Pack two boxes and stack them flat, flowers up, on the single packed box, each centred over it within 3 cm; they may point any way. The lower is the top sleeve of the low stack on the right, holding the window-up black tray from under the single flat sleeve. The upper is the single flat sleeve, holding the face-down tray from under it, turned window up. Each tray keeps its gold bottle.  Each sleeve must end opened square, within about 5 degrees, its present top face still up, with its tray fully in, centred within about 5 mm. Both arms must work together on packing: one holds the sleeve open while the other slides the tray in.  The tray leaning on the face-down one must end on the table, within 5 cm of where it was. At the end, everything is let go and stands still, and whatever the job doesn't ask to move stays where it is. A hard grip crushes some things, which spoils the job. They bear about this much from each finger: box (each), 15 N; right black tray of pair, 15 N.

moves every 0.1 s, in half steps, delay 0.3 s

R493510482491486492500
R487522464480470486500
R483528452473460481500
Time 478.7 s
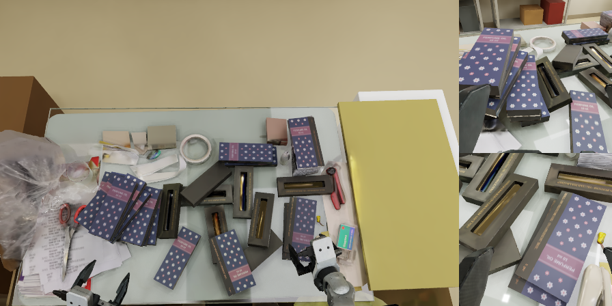C567 R546747295474561575595504530081e559731223 L430727277536524590593495464082e446737215

R478528450472458482500
R477528451473458484500
R478528450473458484500
R480528452474458482500e541444517
R481528450473460481500e539446527
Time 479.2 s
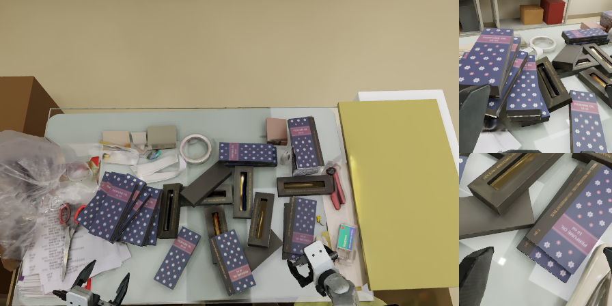C567 R544752286467576556586499551081e566724222 L430727277536524590593495464082e446737215

R484518466481474490500
R490508485490490498500
R497502497
hold
hold
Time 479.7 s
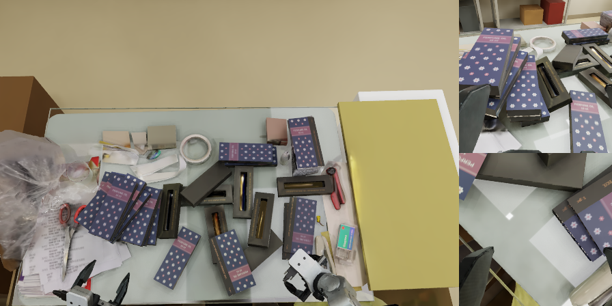C567 R540757277465588532568501573081e574714226 L430727277536524590593495464082e446737215

R503498503
R503498503
R504500502
R504500502
hold
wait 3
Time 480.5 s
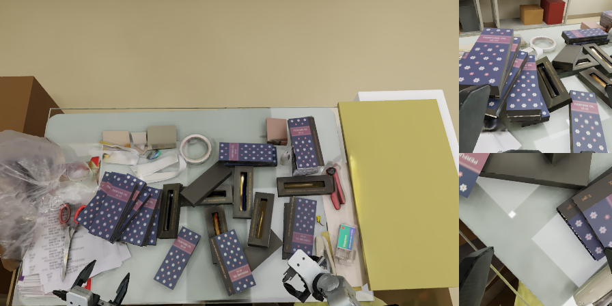C567 R540758276465588531568502573081e574715227 L430727277536524590593495464082e446737215

hold
R464502523497510505500
R428504543495522510500
R400512540485526513500
R399524517472522511500
R393522520473520515500
R391522530476524518500
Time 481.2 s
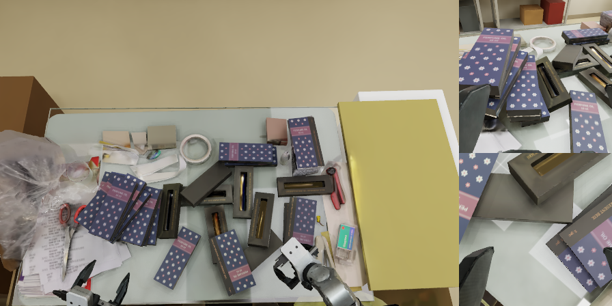C567 R533756286465585540576501565081e569722237 L430727277536524590593495464082e446737215

R395524537480528517500e446512567
R396524544483528514500e433516560
R398526547485528513500
R397528548486526512500
R443520535493518504500
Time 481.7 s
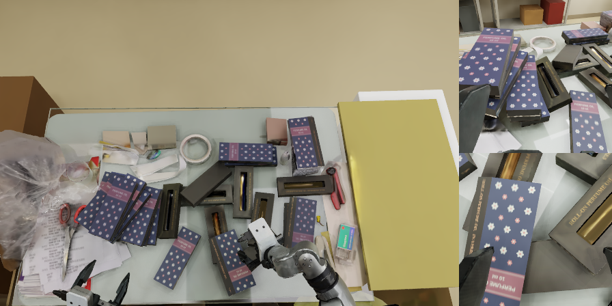C567 R511760295463586535586517548081e558727255 L430727277536524590593495464082e446737215

R476510515499508498500
R494500502
R490494501
R487492500503494503500
R486492499503494503500
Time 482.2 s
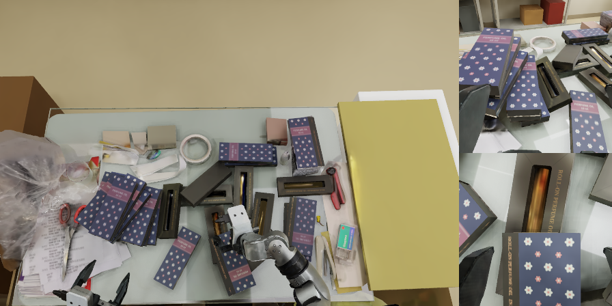C567 R497764302464587534591525532081e546730262 L430727277536524590593495464082e446737215

R489494499
R494496500
R496496501
R497496500
hold
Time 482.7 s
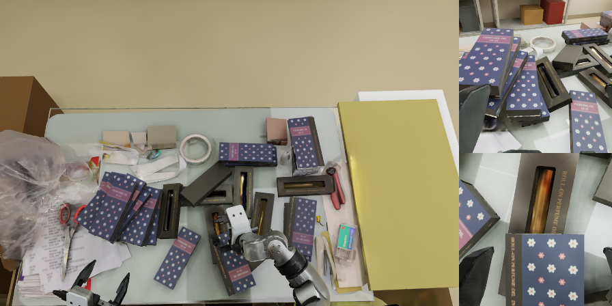C567 R496764302463586534591526533081e545730262 L430727277536524590593495464082e446737215

hold
hold
hold
R497514497
R493528495
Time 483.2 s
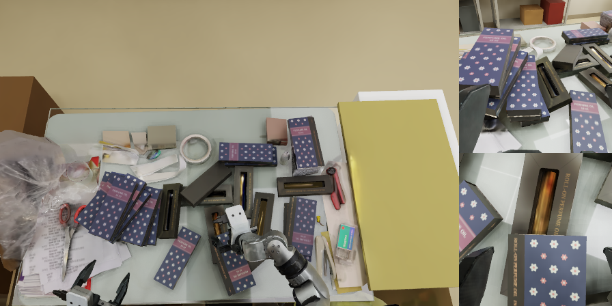C567 R495764302462586534590526534081e545730262 L430727277536524590593495464082e446737215

R492540494
R493544495
R497532497
R497528497
R497528497e490510488
R497530497
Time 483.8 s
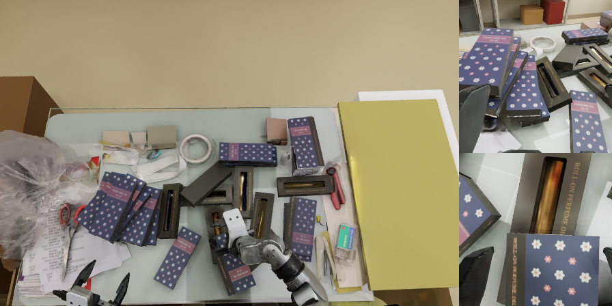C567 R494769301462586535590526535081e544731261 L430727277536524590593495464082e446737215

R499520498
R500510500
R493506495499498498500
R489506493497494500500
R488506492499492498500
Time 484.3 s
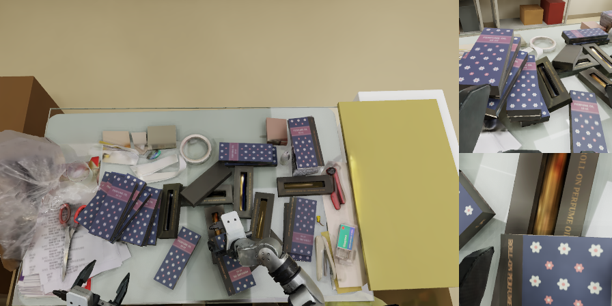C567 R493774301462586535590525535081e542733259 L430727277536524590593495464082e446737215

R492508494500494494500
R496508495504498489500
R502510499505500485500
R504508499506500482500
R503506500504500489500
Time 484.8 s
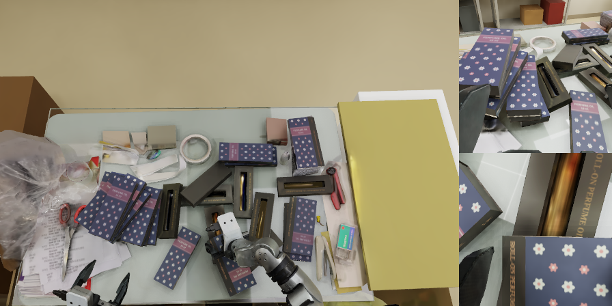C567 R491774300462586534589524539081e541733260 L430727277536524590593495464082e446737215

R502504499
R502504499
R502504499
R502504499
R502504499
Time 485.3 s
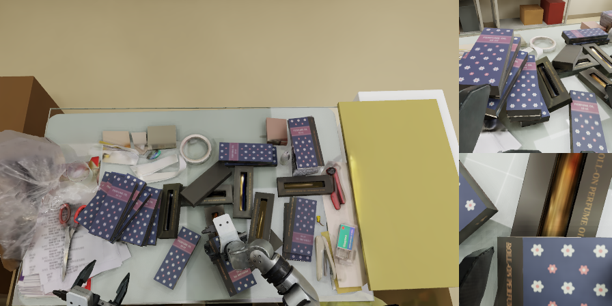C567 R491775300469588536590516540081e539733260 L430727277536524590593495464082e446737215

hold
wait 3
R500500500500502500495
R500500500500500500495
R499496498503500492494
R499492498507498484494
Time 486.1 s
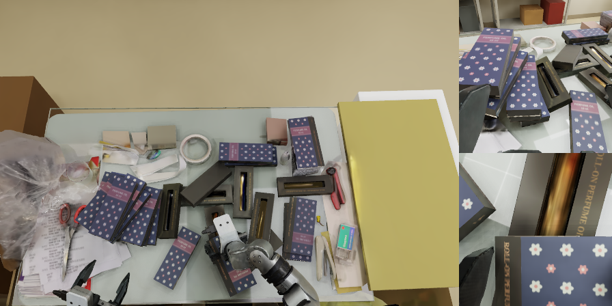C567 R491776300469588536591515539080e539733260 L430727277536524590593495464082e446737215

R500488497509496477495
R500486497509496477494
R497488497505496488494
R497494497503496495494
R497496497502498499494
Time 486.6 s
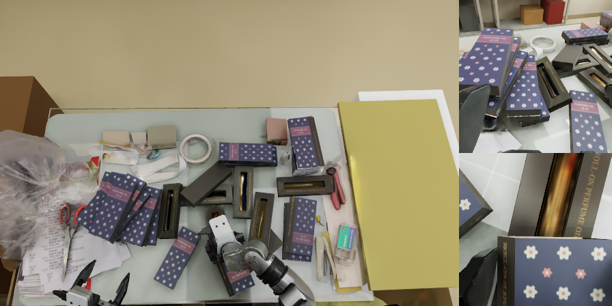C567 R491774300478589540592504540072e537733260 L430727277536524590593495464082e446737215

R497496500500498500494
R497496500500498500494
R496496498498498501494
R499488498500500500494
R497480500501500502495
